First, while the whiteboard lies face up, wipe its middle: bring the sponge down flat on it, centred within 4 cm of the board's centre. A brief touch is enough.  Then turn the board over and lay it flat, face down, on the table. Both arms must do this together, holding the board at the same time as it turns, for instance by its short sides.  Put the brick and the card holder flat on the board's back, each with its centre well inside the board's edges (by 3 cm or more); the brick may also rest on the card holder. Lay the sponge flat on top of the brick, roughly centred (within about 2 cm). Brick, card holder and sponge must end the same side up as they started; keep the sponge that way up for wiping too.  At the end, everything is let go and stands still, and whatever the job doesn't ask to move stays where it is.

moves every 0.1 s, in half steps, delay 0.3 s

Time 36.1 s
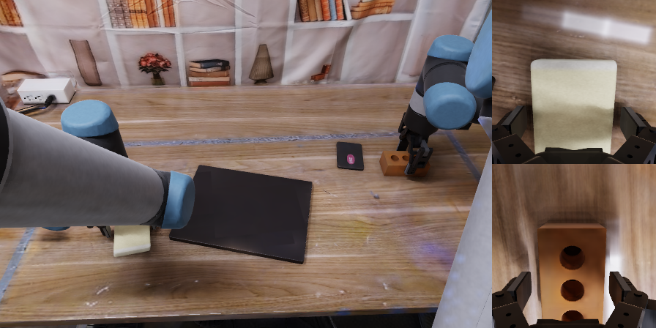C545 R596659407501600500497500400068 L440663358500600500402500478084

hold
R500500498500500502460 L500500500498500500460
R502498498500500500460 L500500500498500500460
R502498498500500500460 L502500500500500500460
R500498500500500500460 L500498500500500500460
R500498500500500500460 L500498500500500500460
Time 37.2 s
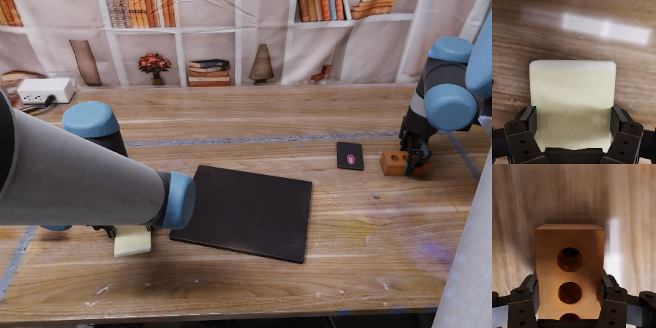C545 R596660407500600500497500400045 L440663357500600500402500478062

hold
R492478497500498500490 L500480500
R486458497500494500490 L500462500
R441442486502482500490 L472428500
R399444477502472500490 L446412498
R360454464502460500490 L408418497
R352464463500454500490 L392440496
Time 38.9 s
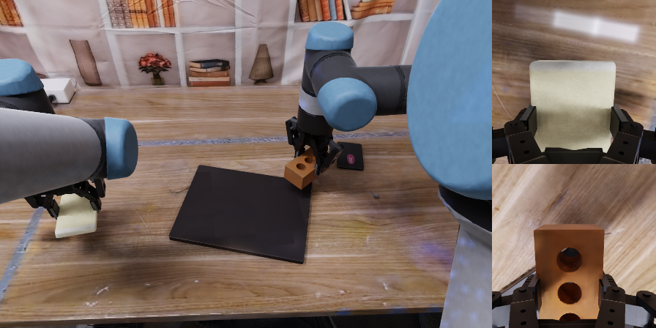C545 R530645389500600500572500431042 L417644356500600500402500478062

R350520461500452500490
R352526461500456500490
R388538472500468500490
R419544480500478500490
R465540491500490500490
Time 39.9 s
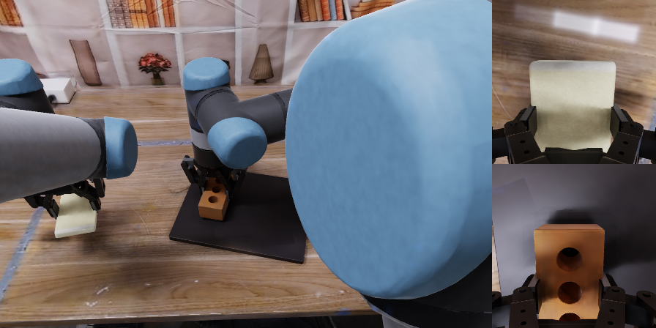C545 R483655377500600500598500480042 L417644356500600500402500478062

R500506502500500500540 L539456513500508500490
R500504502500500500536 L559462518500510500490
R500478502500500500524 L578472526502512498490
R500452500500500500512 L582478526502512498490
R539426519 L586486528502514500490
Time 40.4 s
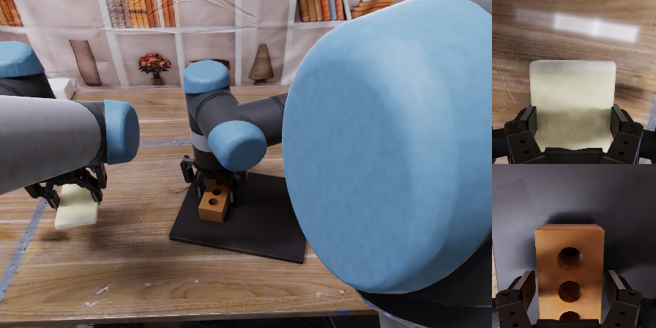C545 R483656377500600500598500480068 L421638357500600499402500481062

R576420535 L586490526500516500490
R620434559 L586496528500516500490
R636452566502498500500 L584500526500516500490
R649470571 L586504526502518500490
R651476569502496500500 L586506526502518500490
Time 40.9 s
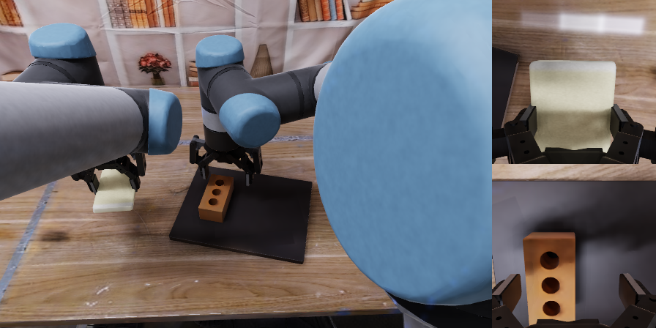C545 R491645380500600499598500480085 L439634363500600500400500491062

R651484569 L586510526500518500490
R651486569500496500500 L586512526500516500490
R649490571 L584516526500516500490
R651494569500496500500 L584518526500516500490
R648504569 L582524526500516500490
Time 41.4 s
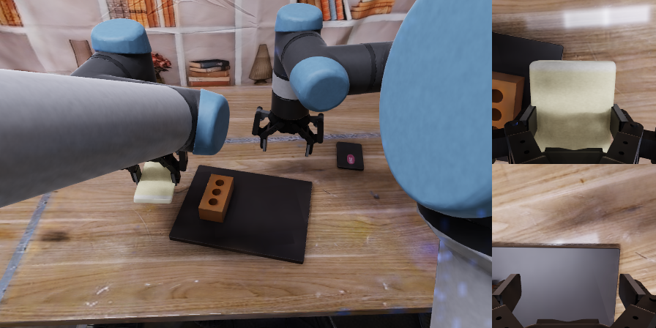C545 R524639396500600500598500482085 L457636369500600500400500505062

R646508567 L583528524500514500490
R613518552 L573532521500512500490
R582522538 L563534519500510500490
R537516517 L541534513502506500490
R515506509 L528532508502504500490
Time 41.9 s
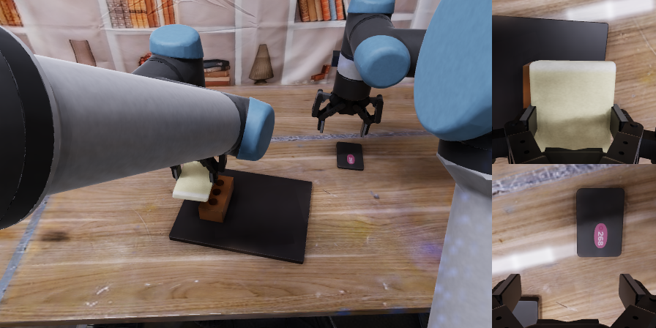C545 R556639411500600500599500484085 L475641374500600500401500516062

L514526503
L508524499
L504518498
L502516496
L502512498
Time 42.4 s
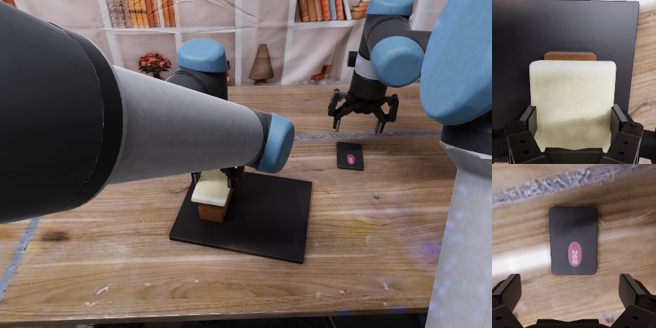C545 R564641414500600500599500484085 L482647377500600500402500520062

L502510496
L502506498500502500523
L502504496500502500523
L502502498500500500523
L502502496500500500517
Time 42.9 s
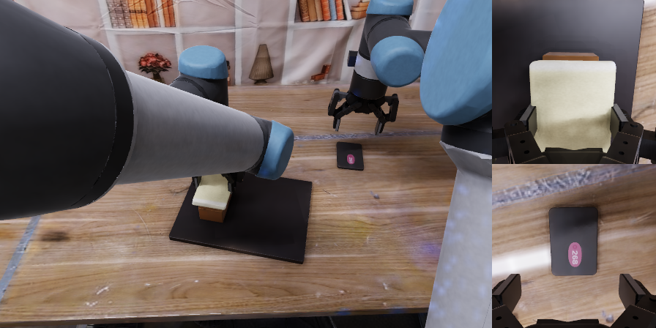C545 R564641414500600500599500484085 L482650377500600500402500520062

hold
hold
hold
hold
R504520506500498500494
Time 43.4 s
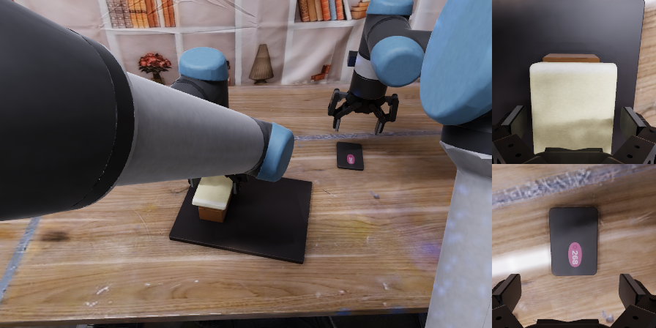C545 R564641414500600500599500484085 L482650377500600500402500520085

R505538512500498500494
R509576521500498500494
R510596523
R509594517
R506576506
R502548500
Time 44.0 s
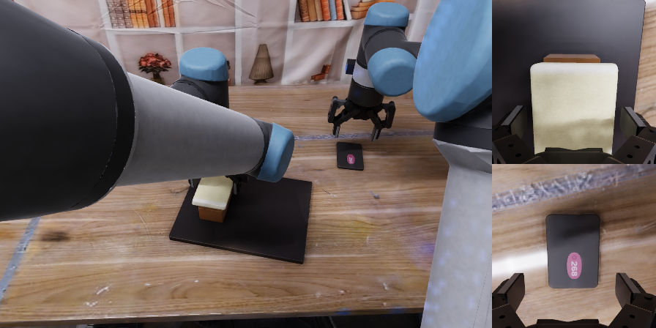C545 R564650417500600500599500485079 L483650376500600500402500521085

R500536498
R500516498
R500508496
hold
hold
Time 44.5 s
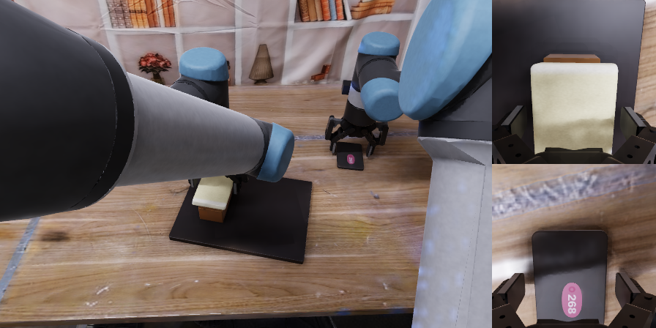C545 R565663419500600500599500485079 L483650376500600500402500521085

hold
R500502498500498500460
R500500500500498500460
R500500500500500500460
R500500500500500500460
R500500500500500500460
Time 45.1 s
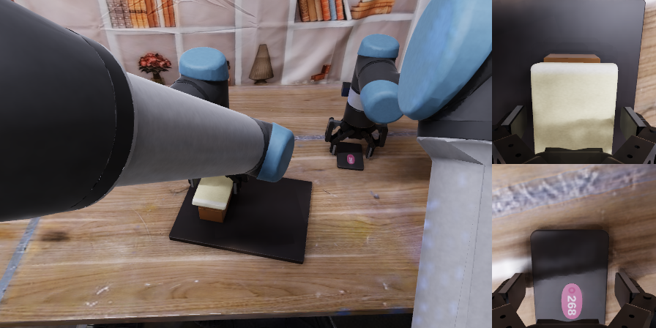C545 R565664418500600500599500485071 L483650376500600500402500521085

R500500500500500500460
R498480496500502500460 L500478500
R494458494 L500456500
R463438463 L468426500
R432434437 L436414499
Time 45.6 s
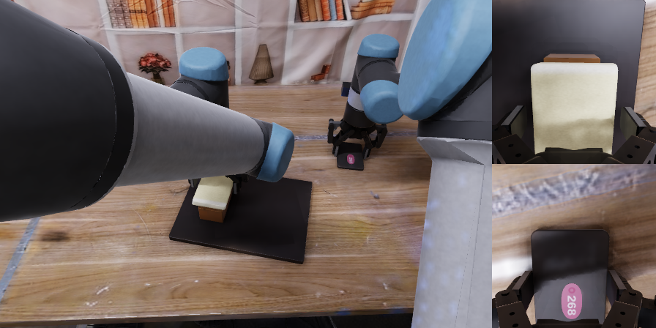C545 R565663418500600500599500485062 L483650376500600500402500521085

R402444409500502500490 L388424498
R395456402 L366444496
R387472396500504500490 L346468495
R387478396 L346474493
R387490396502504500490 L344482493
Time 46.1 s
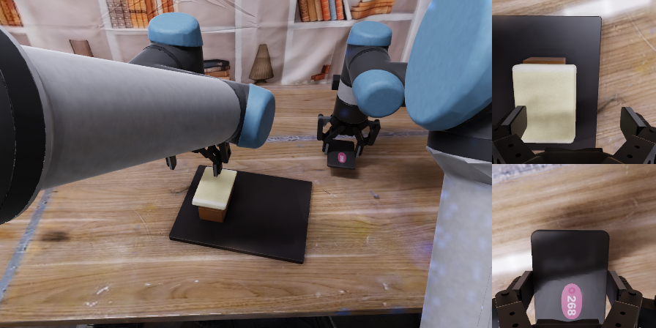C545 R554652406500600500599500484062 L470635376500600500402500521085

R387496396 L344484493
R389512398502504500490 L346488493
R393520400 L350490493
R421536426 L384494496
R447542452 L414498498
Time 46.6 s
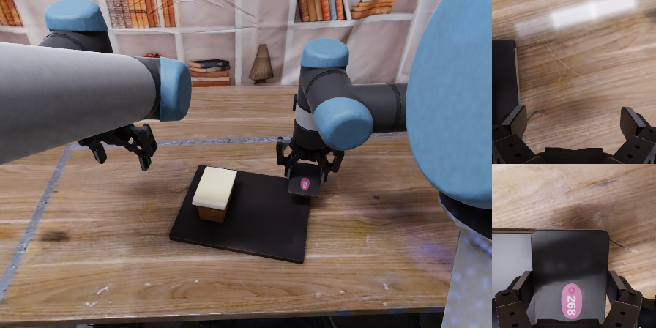C545 R529650383500600500598500481062 L436630374500600500402500521085

R477538482 L460502499
R489530491 L480504499
R498516498 L496504500
R498512498 L498504500
R498504500500502500523 L498504500
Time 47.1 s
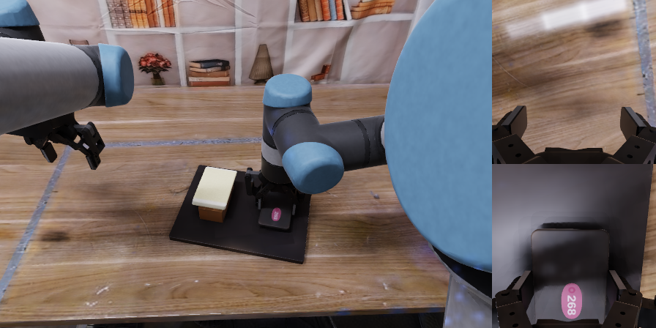C545 R515658370500600500598500480062 L415629373500600501402500521085

R498502500500502500523
R498500500500500500523
R498500500500500500517
R498500500500500500505
hold
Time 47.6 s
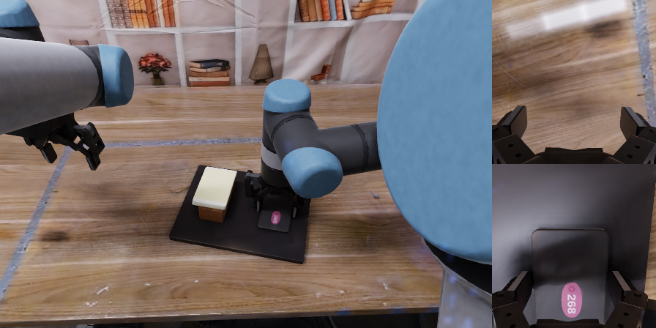C545 R515660370500600500598500480074 L415629373500600500402500521085

hold
R500480500
R500460500
R508416497
R514388495
